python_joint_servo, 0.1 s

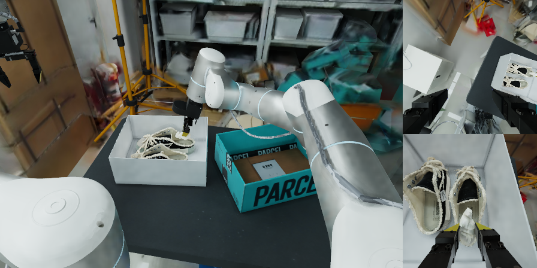R joints -111 -2 -11 37 -47 26 19, 945 249 106, -6 30 -95, 98 18 0, 24. L joints 91 85 -39 61 108 -35 -89, 714 721 425, 1 -3 -100, 46 -89 3, 84. Camera 64 5 830, 77 15 -63, 19 -98 0
right.servo_j([-1.929, -0.037, -0.195, 0.643, -0.817, 0.452, 0.329])
right.gripper.move(0.024)
left.servo_j([1.582, 1.475, -0.682, 1.073, 1.883, -0.605, -1.550])
left.gripper.move(0.084)

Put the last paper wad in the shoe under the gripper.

right.servo_j([-1.931, -0.038, -0.193, 0.639, -0.816, 0.456, 0.332])
right.gripper.move(0.018)
